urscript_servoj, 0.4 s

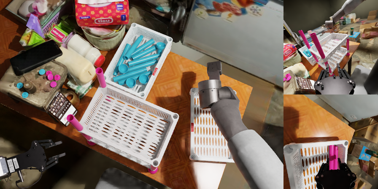R joints 77 4 -114 -44 123 54 -46, 568 -132 42, 27 -30 -91, 34 -86 39, 29. L joints -34 121 118 -126 -13 -60 18, 174 281 228, 71 -65 -25, -70 -69 -18, 28. Camera 172 17 1018, 30 14 -94, 43 -90 0
servoj([1.3483, 0.0677, -1.9877, -0.7756, 2.1456, 0.9419, -0.8102]) # right
rq_move(150) # right
servoj([-0.5982, 2.1071, 2.0625, -2.1949, -0.2354, -1.0424, 0.3115]) # left
rq_move(154) # left

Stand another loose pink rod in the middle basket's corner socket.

servoj([1.3046, 0.0319, -2.0048, -0.7013, 2.0974, 0.9263, -0.7504]) # right
rq_move(149) # right
rq_move(156) # left
